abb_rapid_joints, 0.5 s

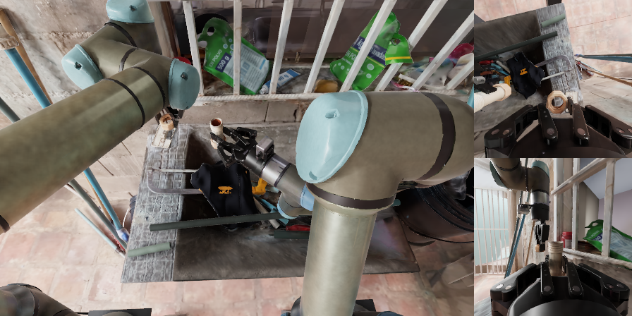R joints 88 -52 133 -261 -39 -179, 498 29 219, 65 76 0, 76 -65 0, 32. L joints 64 -81 96 -105 -90 -12, 547 180 221, 0 1 -100, 23 97 1, 46. Camera 80 -1 757, 53 -3 -85, -3 -100 1
T_ROB_R: MoveAbsJ [88.4,-52.3,133.0,-261.0,-38.9,-179.3], vmax, fine, tool0;
T_ROB_R: g_MoveTo 32.3;
T_ROB_L: MoveAbsJ [63.9,-80.8,95.9,-105.4,-90.4,-12.3], vmax, fine, tool0;
T_ROB_L: g_MoveTo 45.6;

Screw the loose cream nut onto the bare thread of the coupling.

T_ROB_R: g_MoveTo 0.4;
T_ROB_L: MoveAbsJ [52.6,-82.7,85.2,-93.2,-90.6,-3.9], vmax, fine, tool0;
T_ROB_L: g_MoveTo 5.2;
